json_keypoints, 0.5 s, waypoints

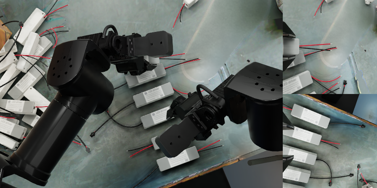R 288 -84 108, 2 30 -95, 94 31 12, 46. L 471 -80 72, -3 -52 -85, -94 30 -15, 31. Camera 221 35 975, 19 -7 -98, -35 -94 0
{"right": {"points": [285.7, -120.7, 222.4, 257.0, -94.5, 104.2, 319.2, -74.3, 111.9]}, "left": {"points": [474.8, -17.9, 174.0, 447.2, -72.9, 68.0, 495.0, -87.9, 75.4]}}

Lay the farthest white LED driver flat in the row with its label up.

{"right": {"points": [273.4, -97.8, 195.4, 242.2, -77.5, 76.6, 308.2, -68.8, 79.4]}, "left": {"points": [494.6, -33.1, 166.0, 483.7, -87.5, 59.1, 503.5, -90.1, 60.3]}}
